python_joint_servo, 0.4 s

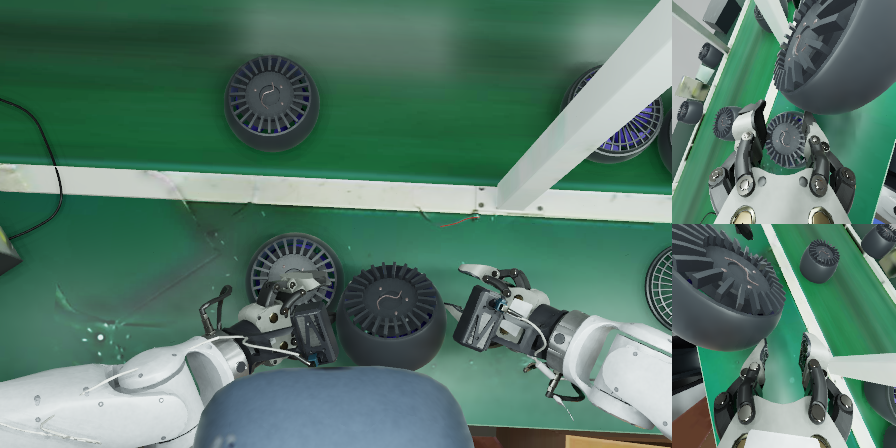R joints -10 -6 -32 -122 -54 -4 -8, 295 -162 144, 42 74 -52, 90 -38 19, 44. L joints 47 -36 2 -125 80 17 -21, 281 9 148, 51 -70 -49, -84 -31 -44, 46. Camera 194 -8 1288, 16 0 -99, 1 -100 0
right.servo_j([-0.181, -0.103, -0.565, -2.136, -0.940, -0.063, -0.140])
right.gripper.move(0.044)
left.servo_j([0.823, -0.631, 0.041, -2.182, 1.390, 0.300, -0.361])
left.gripper.move(0.046)

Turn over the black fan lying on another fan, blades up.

right.servo_j([-0.171, 0.067, -0.563, -2.154, -0.840, -0.244, -0.132])
right.gripper.move(0.045)
left.servo_j([0.826, -0.772, 0.004, -2.149, 1.224, 0.250, -0.388])
left.gripper.move(0.045)
